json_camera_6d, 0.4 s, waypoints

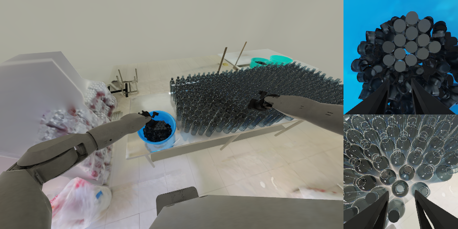R 639 -63 768, 25 6 97, 92 30 -26, 44. L -162 103 860, 13 41 90, 90 34 -28, 35. Base. Head -11 51. Camera 853, -1 -63 -77
{"right": {"position": [0.639, -0.063, 0.768], "rotation": [0.310, -0.950, -0.018, 0.917, 0.304, -0.257], "gripper": 0.044}, "left": {"position": [-0.162, 0.103, 0.860], "rotation": [0.422, -0.846, 0.325, 0.898, 0.340, -0.281], "gripper": 0.035}, "base": [0.000, 0.000, 0.000], "head": [-0.197, 0.882]}

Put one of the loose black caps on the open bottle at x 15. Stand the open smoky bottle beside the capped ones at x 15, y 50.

{"right": {"position": [0.650, -0.057, 0.773], "rotation": [0.319, -0.947, -0.019, 0.913, 0.313, -0.263], "gripper": 0.045}, "left": {"position": [-0.162, 0.107, 0.869], "rotation": [0.425, -0.847, 0.320, 0.896, 0.345, -0.279], "gripper": 0.036}, "base": [0.000, 0.000, 0.001], "head": [-0.197, 0.882]}
